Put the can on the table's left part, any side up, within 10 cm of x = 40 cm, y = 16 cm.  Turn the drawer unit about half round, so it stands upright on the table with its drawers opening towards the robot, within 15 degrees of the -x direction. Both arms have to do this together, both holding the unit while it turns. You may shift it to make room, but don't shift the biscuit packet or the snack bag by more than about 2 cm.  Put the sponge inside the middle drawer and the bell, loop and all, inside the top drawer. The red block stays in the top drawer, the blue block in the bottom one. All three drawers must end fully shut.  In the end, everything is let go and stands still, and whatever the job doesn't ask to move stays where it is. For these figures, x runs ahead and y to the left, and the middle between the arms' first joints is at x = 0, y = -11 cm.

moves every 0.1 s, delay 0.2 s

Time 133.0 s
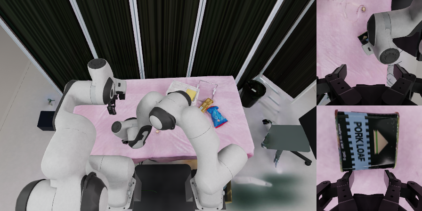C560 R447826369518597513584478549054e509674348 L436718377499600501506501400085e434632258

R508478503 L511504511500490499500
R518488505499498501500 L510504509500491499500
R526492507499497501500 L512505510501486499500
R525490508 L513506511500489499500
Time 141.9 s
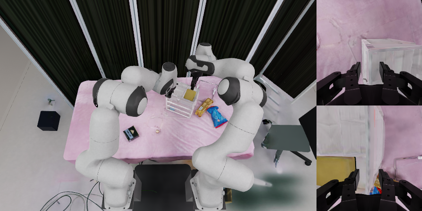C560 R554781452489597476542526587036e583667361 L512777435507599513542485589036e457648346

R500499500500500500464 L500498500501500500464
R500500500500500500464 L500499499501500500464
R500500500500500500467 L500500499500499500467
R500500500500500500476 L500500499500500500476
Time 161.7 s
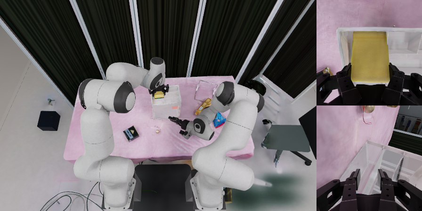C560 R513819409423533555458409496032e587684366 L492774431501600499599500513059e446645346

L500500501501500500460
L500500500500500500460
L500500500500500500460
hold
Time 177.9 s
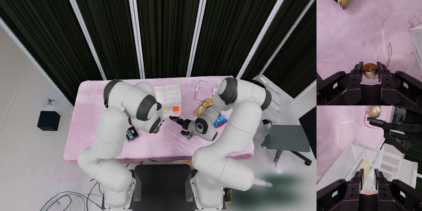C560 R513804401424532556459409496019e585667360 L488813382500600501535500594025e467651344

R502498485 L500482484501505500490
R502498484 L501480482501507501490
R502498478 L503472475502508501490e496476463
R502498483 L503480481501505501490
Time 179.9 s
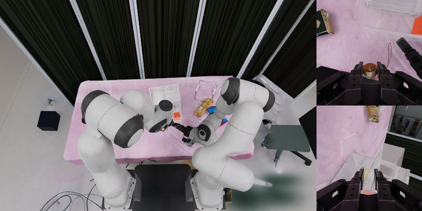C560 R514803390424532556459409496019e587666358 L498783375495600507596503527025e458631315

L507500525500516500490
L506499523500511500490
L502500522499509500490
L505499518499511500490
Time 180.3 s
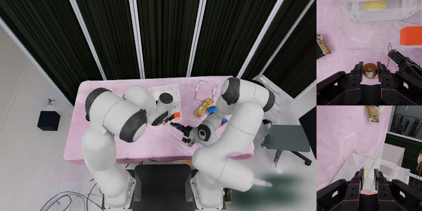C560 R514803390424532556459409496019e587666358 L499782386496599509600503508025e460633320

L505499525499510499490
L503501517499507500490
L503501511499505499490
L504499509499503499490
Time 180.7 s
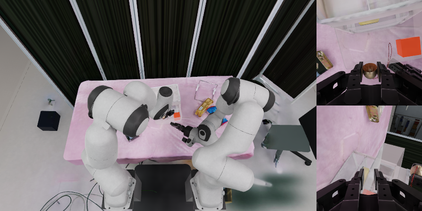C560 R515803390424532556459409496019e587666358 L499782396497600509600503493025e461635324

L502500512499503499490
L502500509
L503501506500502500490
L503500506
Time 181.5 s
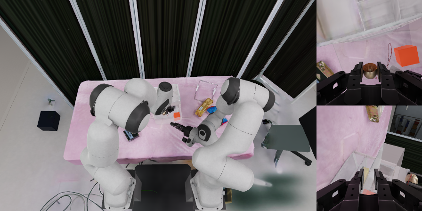C560 R515803390424532556458409496019e587666358 L500782402498600509599503486025e461637328

L502501498
hold
hold
hold
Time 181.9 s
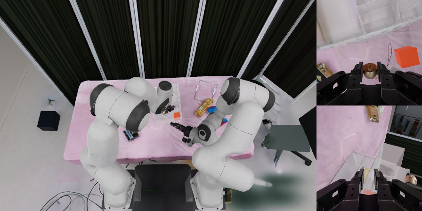C560 R515803390424532556458409496019e587666358 L500782403498600508599503485025e461637329

L503514500
L505527500
L504524501
L502518502
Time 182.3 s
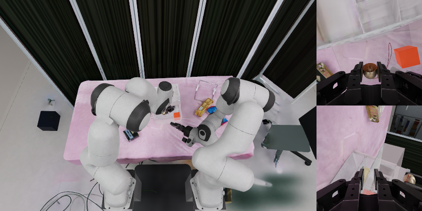C560 R515803390424532556458409496019e587666358 L501787403498600508599503485025e463639330

L500512502
L501518501
L502515501
L502509501
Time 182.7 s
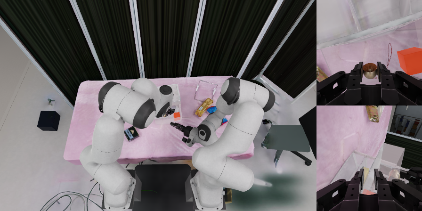C560 R515803390424532556458409496019e587666358 L501795403498600508599503485025e466643335

L500507501
L500510501
L501510501
L502505501
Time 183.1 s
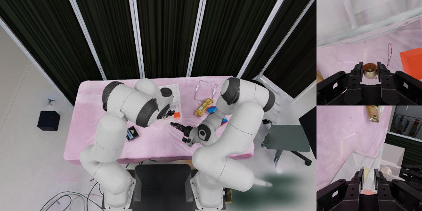C560 R515803390424532556458409496019e587666358 L501798403498600508599503485025e468646337

L501504501
L500506501
L500508501
L501505501
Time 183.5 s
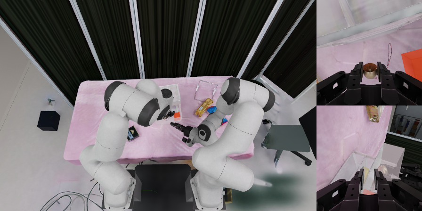C560 R515803390424532556458409496019e587666358 L501800403498600508599503485025e469648339

L501502501
L501502501500500500514
L501502501500500500510
L501502501500500500510
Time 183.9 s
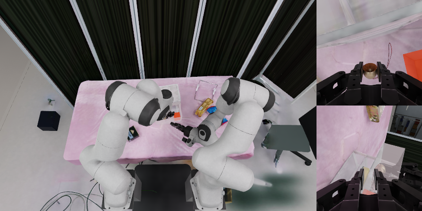C560 R515803390424533556458409496019e587666358 L501801403499600508599503485025e470649340

hold
hold
hold
hold
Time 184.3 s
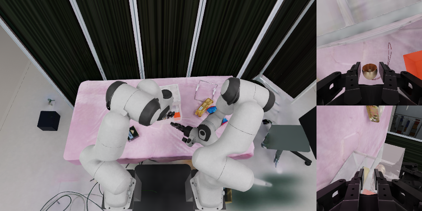C560 R515803390424533556458409496019e587666358 L501802403498600508599503485035e469649339

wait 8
L500490499
L500479499
L499470499
L497469499
R500501514 L493473497499498500506
R499502527 L490473495499497500506
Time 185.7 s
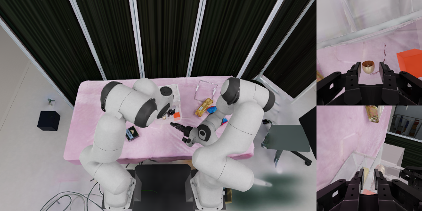C560 R514803389423532556459409496018e587666358 L502792403499600508599502485035e465643334

R497502538 L482473491498495500516
R496503537 L478473488497493500512
R498503521 L484484492498495500509
R499503521 L485485492499495500513
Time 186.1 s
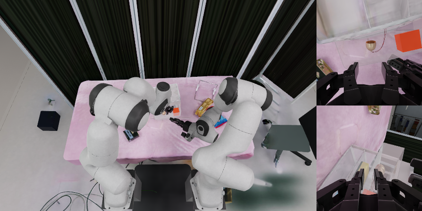C560 R513803402423532556458409495018e584666359 L496781400499600505600501493052e459636327

R499503524 L483485490498493500512
R499503524 L483484491498495500512
R500503516 L486484494498496499517
R501503507 L488490494498496500512
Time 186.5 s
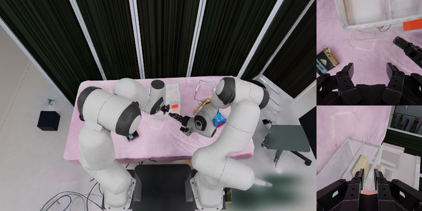C560 R512803411423532556459409495018e582667361 L489774396500600503600500501065e453631321

R501504508 L487490493498496500510
R501503509 L489489494499496500500
R501503506 L493494497
R501503503 L494496497500499501507
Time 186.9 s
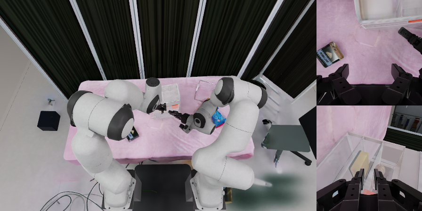C560 R512803414423532556459409495018e582668361 L486770394500600501600500506077e448629317

R501503503 L494496498500498501507
R501503504 L493494497499498500506
R501503505 L493494497499498500500
R501503504 L494494497
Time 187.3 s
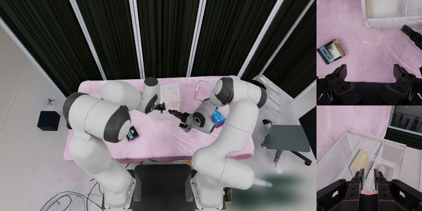C560 R511803415423532556459409496018e581668361 L484768393500600501600500509085e446628314

R501503504 L494494497499498500500
R501503503 L496496498
R501503503 L497499500
R501503503
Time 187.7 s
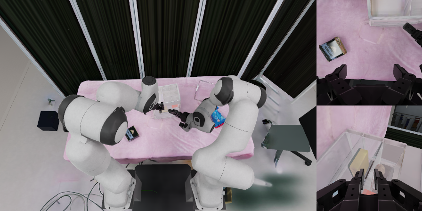C560 R511803416423532556459409495018e581668362 L481766392501600499599500512085e444627312

R501503502
R501503502
R501503500
R500503500
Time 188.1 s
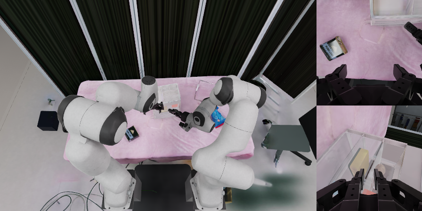C560 R512803417423532556459409496018e581668362 L481766392501600499599500511085e444627312

R500502500
R500502500
R500502500
R500502500
R500502500
R500502500
R500502500
R500502500
R500502500500500499514
R500502500500500499514
R500502500500500499514
R499499500500500501506
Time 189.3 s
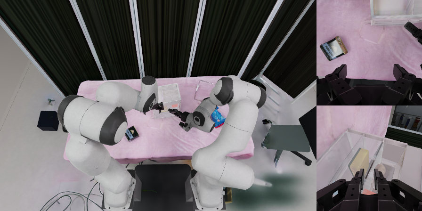C560 R512803417424533556458409496022e581668362 L481766392500600499599500511085e444627312

hold
hold
hold
hold
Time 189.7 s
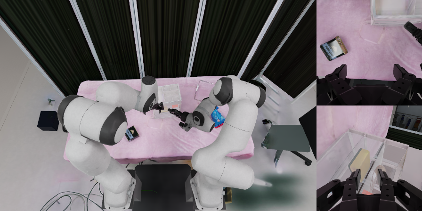C560 R512804417424533556458409496031e581668362 L481766392500600499599500511085e444627312

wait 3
R503498487500500500505
R505496475500500500505
R510489474501501500521
R514484484501501500518
R515482491500500500533
R513482490500499500524
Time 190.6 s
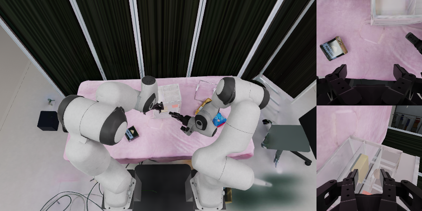C560 R515800408424532557458409496048e583664359 L481766392500600499599500511085e444627312

R511485490500500500528
R510488491500500500520
R505493495500500500512
R501497499
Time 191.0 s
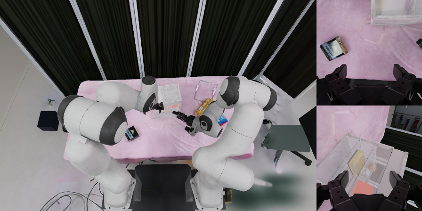C560 R520795405424532556458409496077e584658354 L481766392500600499599500511085e444627312

hold
hold
hold
hold
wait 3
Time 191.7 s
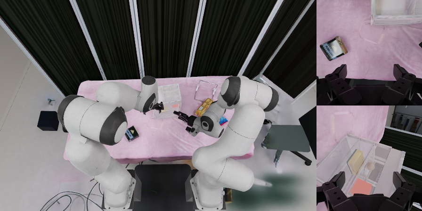C560 R521793404424532556459409496085e584657353 L481766392500600499599500511085e444627312

hold
hold
hold
hold
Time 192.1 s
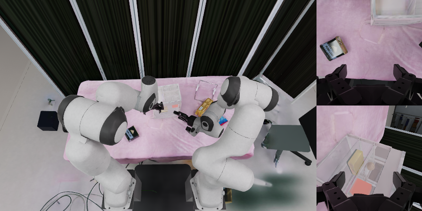C560 R521793404424532556458409496085e584657353 L481766392500600499599500511085e444627312

hold
hold
hold
hold
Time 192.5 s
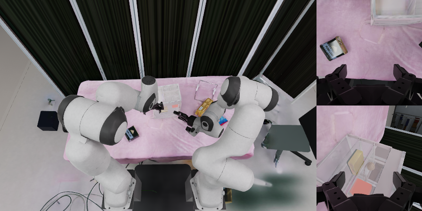C560 R521794404424532556458409496085e584657353 L481766392500600499599500511085e444627312

done
